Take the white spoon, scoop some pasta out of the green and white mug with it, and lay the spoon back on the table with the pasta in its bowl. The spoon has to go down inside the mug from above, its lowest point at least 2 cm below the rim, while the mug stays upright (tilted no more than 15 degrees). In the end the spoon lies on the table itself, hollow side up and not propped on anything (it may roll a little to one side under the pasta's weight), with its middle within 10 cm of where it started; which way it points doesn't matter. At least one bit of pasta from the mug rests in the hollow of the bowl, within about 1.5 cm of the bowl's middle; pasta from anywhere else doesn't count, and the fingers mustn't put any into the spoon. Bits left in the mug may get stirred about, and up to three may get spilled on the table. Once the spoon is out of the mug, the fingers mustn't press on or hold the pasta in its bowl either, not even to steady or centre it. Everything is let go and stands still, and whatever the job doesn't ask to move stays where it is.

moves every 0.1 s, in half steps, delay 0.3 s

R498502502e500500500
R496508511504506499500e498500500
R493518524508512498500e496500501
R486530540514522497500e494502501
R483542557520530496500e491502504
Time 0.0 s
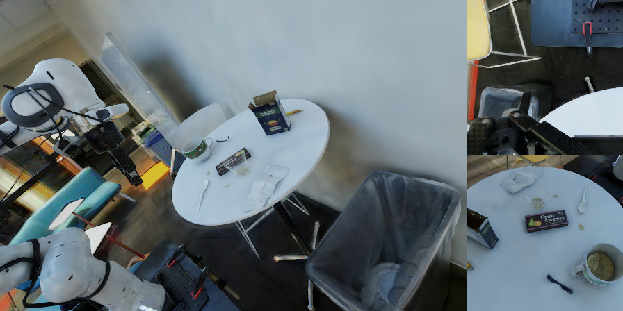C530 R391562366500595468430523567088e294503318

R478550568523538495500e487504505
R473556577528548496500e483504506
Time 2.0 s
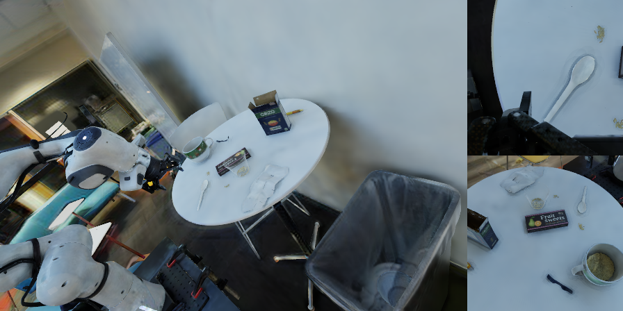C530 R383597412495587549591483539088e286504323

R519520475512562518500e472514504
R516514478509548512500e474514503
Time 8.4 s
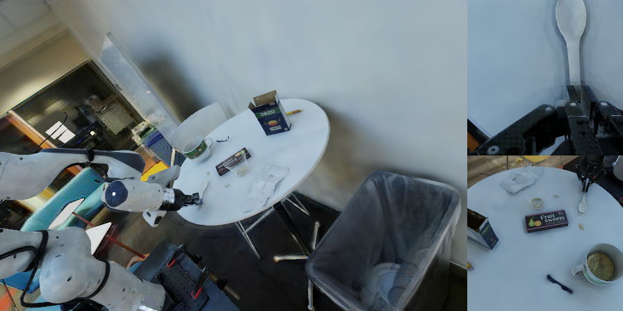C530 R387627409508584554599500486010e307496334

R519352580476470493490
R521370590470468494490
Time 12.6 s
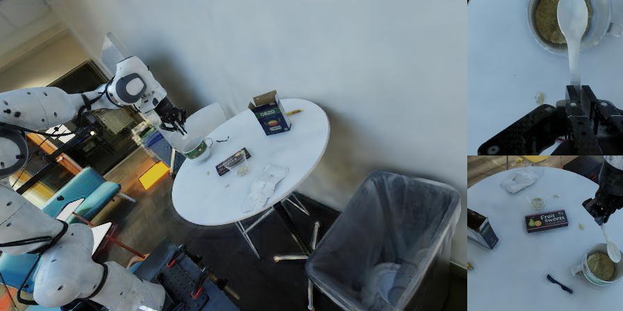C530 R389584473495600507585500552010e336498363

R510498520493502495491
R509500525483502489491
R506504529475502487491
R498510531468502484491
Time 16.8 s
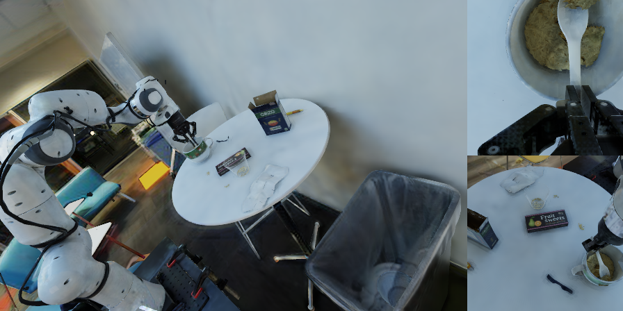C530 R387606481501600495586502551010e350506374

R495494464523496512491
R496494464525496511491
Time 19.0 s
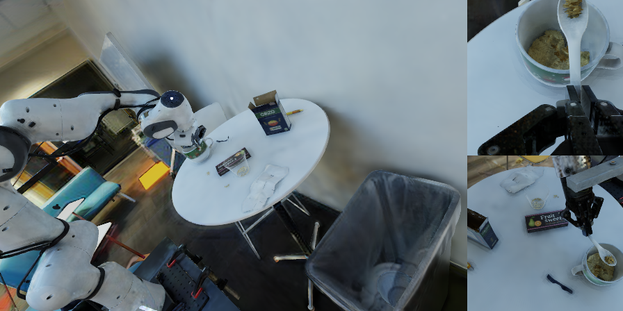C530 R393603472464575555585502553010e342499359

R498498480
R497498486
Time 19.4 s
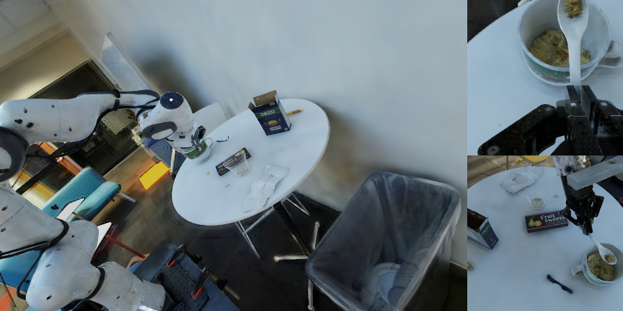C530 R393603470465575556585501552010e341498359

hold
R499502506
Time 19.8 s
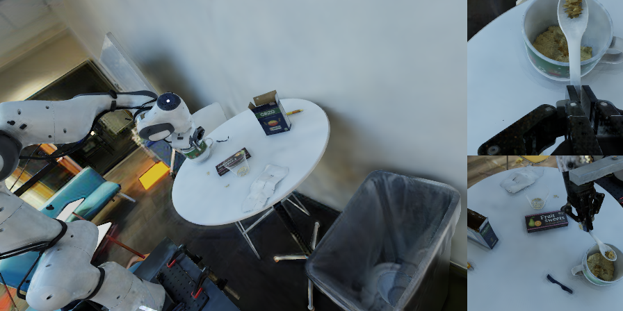C530 R392602469466576556585500552010e338497358

R501502504
R503502504
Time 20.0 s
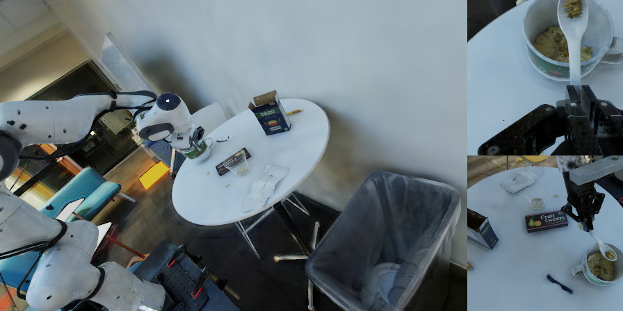C530 R392602469466576556585500552010e338497358

R503502504
R503502504
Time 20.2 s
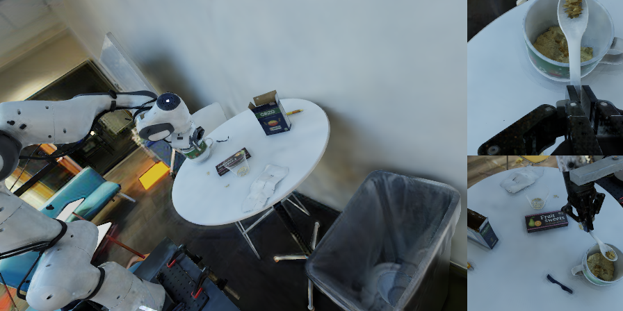C530 R392602469466576556585500552010e338497358

R503502483500502500491
R503500465498504500491
R501498434496508499491
R496494411495510497491
R492490406495510495491
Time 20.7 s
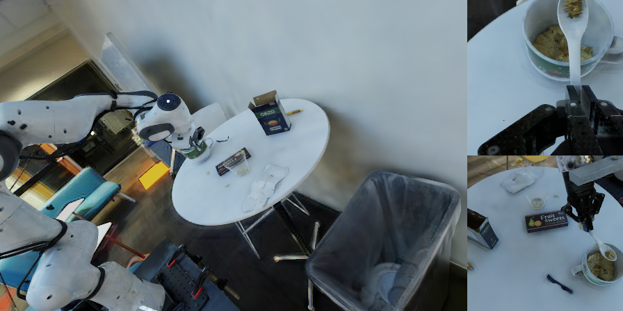C530 R392603469466575556586500552010e338497358

R488488396492512493491
R487490390490514492491
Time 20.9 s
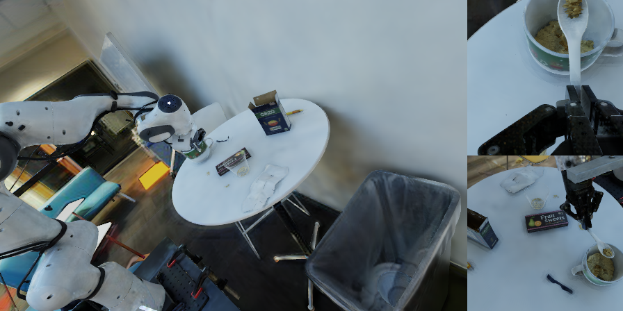C530 R393603466466575556587502550010e337497358

R488492392490514492491
R487498390490514492491
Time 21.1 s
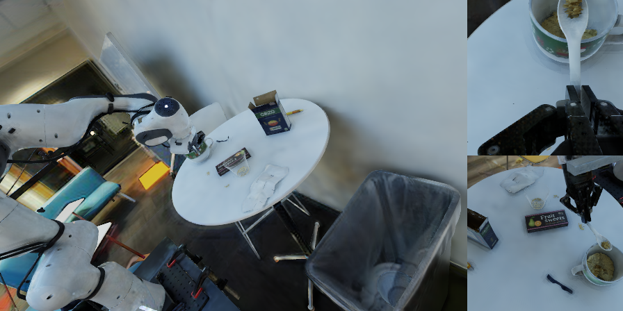C530 R393603458468576557588502547010e332496355

R486502386491516494491
R488506394491514494491
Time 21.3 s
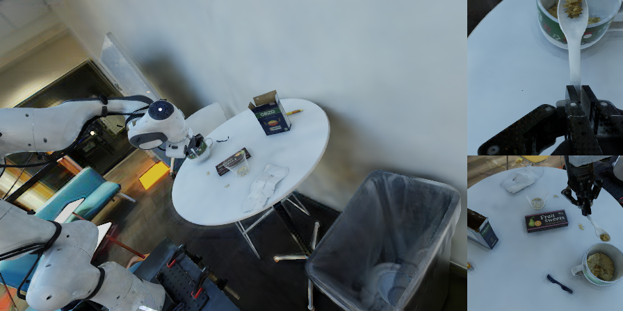C530 R393603453470577556589502545010e327495354

R488518396491516494491
R488528396491516494491
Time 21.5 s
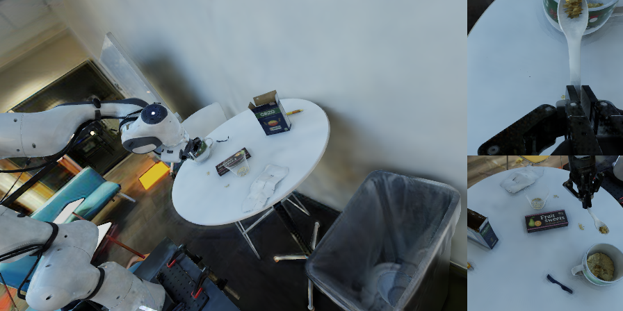C530 R392602447473579556591502542010e321495352

R488530406492514493491
R492546414492514493491
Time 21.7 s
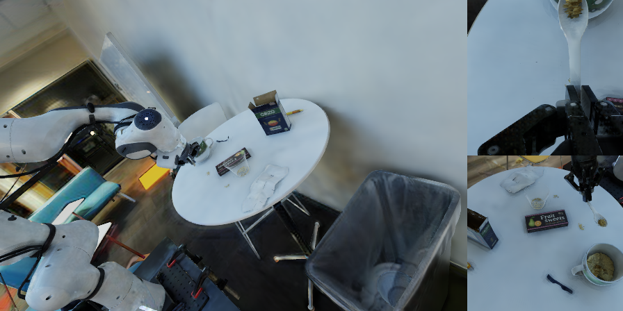C530 R392603438476580555593502538010e315495350

R495558419492514491491
R500558431492512491491
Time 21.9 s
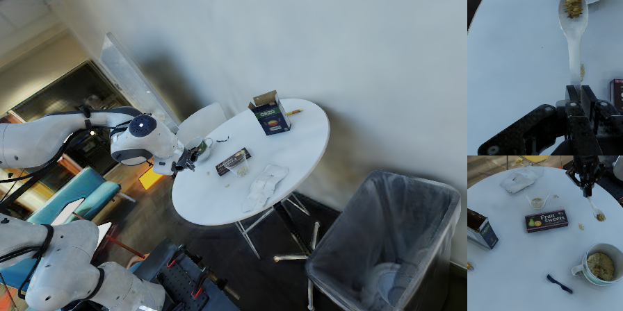C530 R391606432478581554594502535010e311495349

R502566442492508493491
R507564456494506493491
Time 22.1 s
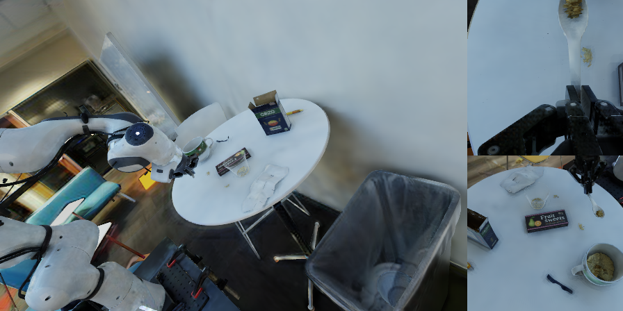C530 R390608428479582554594503533010e309495349

R509562463497504495491
R510558471497504495491
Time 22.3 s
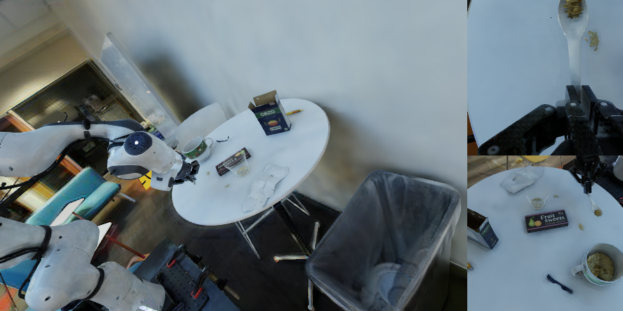C530 R389613424481582553595502530010e308495348

R510544480
R511538485
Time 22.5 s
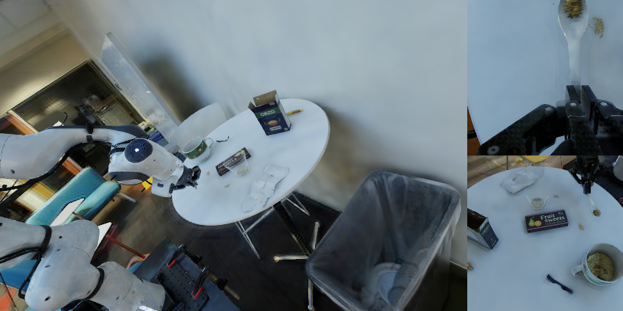C530 R389618421483583553596501529010e309495349

R510534490
R510532490
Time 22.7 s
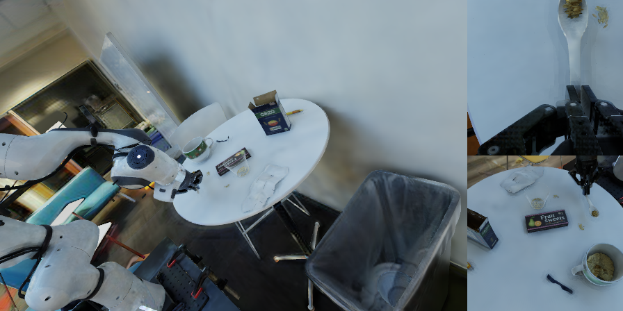C530 R389620420483583553596501528010e311495349

R508532490
R506530491
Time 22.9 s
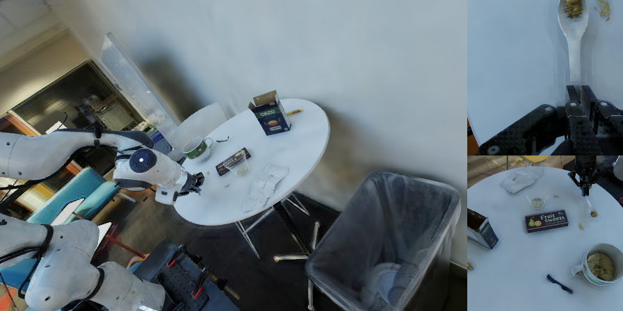C530 R389622419483583553596501528010e313495349

R507530492
R505530493
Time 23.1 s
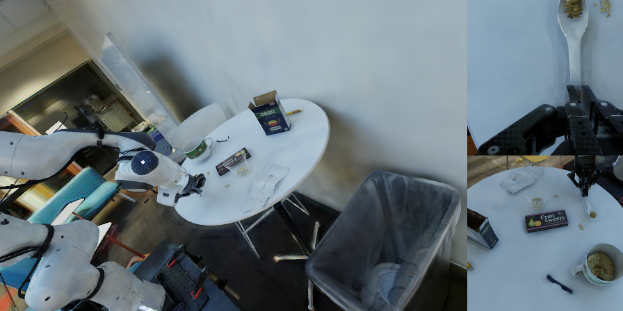C530 R389624419483583554596501528010e315495350

R505526495
R505520495
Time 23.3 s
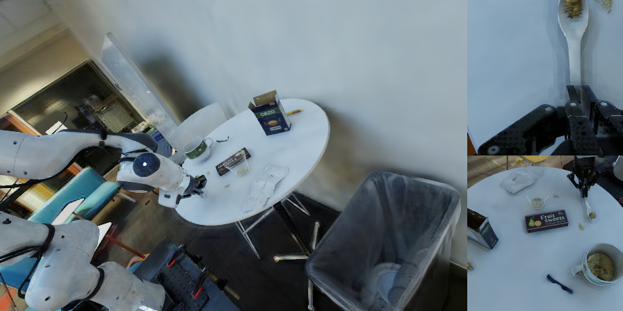C530 R389626418483583554596501528010e316495350

R505514495
R505510497
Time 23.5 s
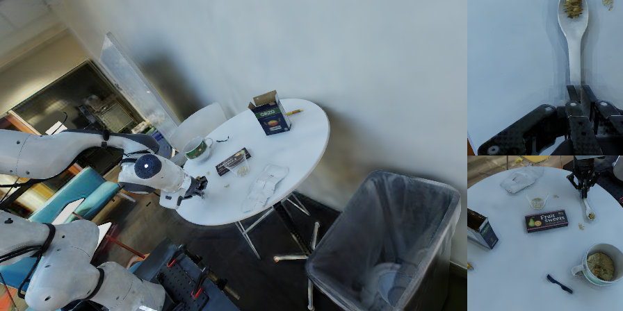C530 R389627418484583554596501528010e318494350

R505508497
R505508497
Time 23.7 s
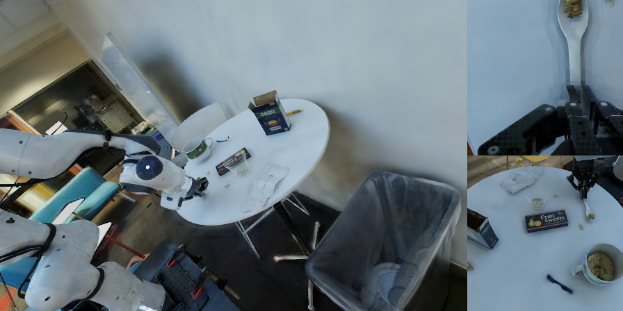C530 R389628418483583553596502528010e319494351

R504506497
R501506496
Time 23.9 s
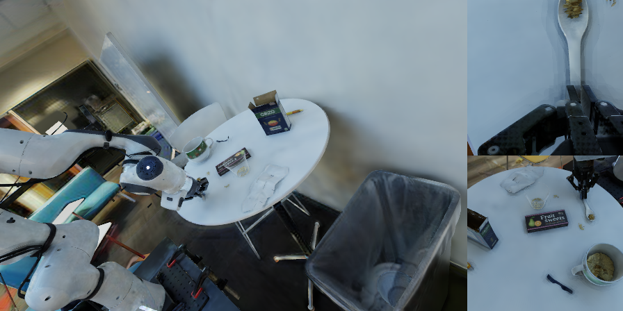C530 R389628418483583553596501528010e319494351

R501504496
R501504494
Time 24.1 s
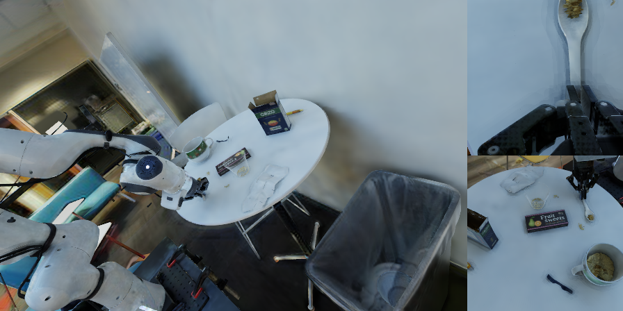C530 R390629418484583553596500528010e319494351

R501504494
R501504494
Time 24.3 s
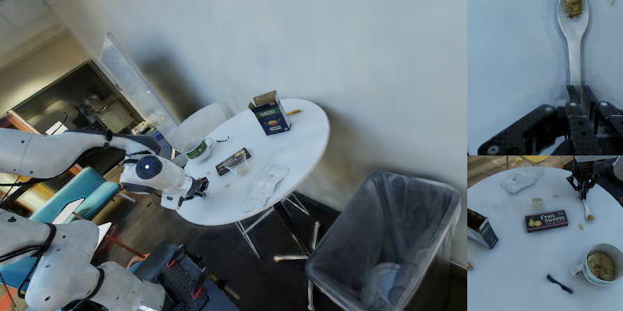C530 R390629418485584553596500528010e319494351

R501504494
R501502494
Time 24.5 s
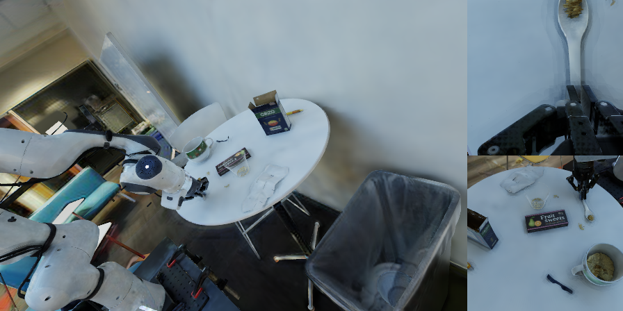C530 R390629418485584553596500528010e319494351

R501502494
R499502496
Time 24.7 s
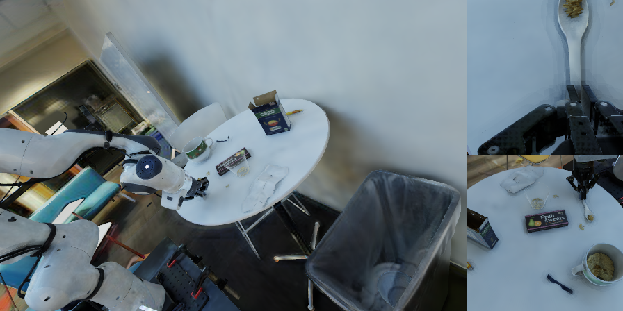C530 R390629418485584553596500528010e319494351

R499502496
R499502496498500500540
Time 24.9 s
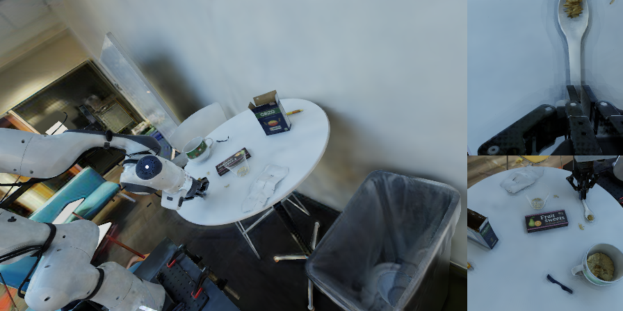C530 R390629418485584553596500528010e319494351

R499502496498500500540
R499502496498500500540
R496502499498498502530
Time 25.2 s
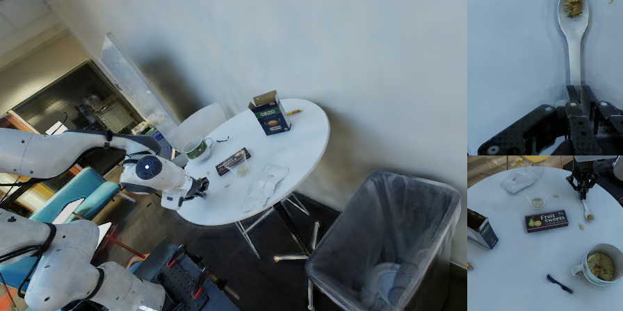C530 R390629418485584553596500527010e319494351

R494482499498498502521
R496462499500498502511
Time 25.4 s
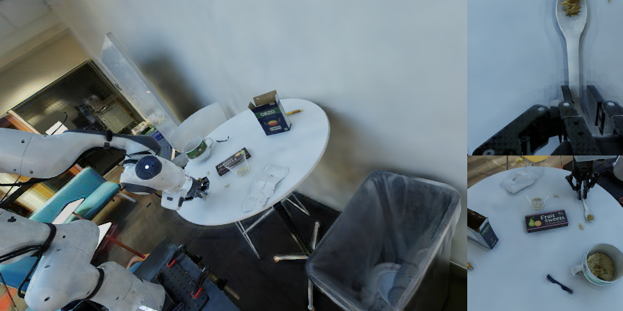C530 R391629418486584552596499527029e319494351

R500424492
R503386483
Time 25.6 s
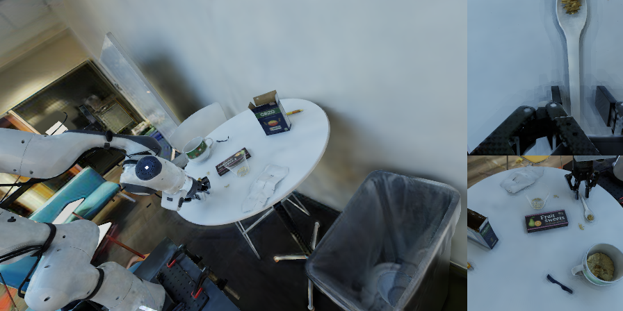C530 R391629417486584552596500527043e319494351

R508364472
R511354467
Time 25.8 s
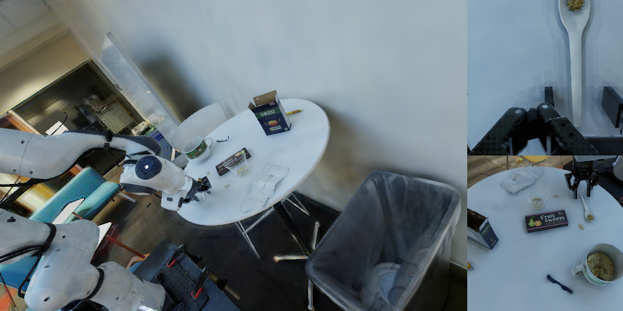C530 R390628416485585551596500529050e317495351

R508374470
R503398477
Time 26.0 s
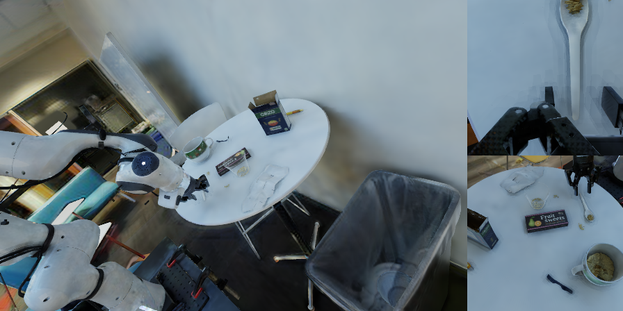C530 R391621414484585551596501529050e311495349

R498430488
R496452499
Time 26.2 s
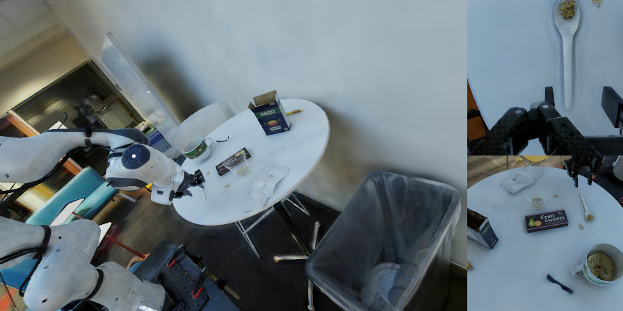C530 R393613411485585551596499529050e304496348

R497466505
R497472507
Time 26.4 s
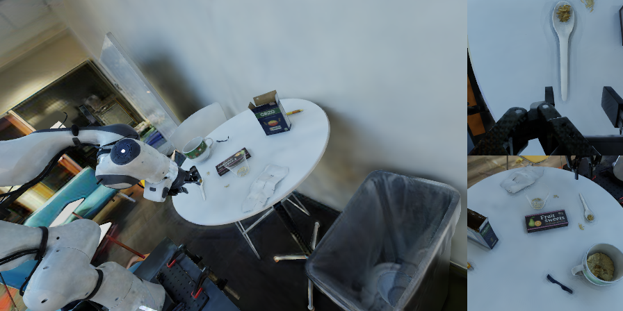C530 R393609409486585551596499528050e300497347

R497474507
R499474506
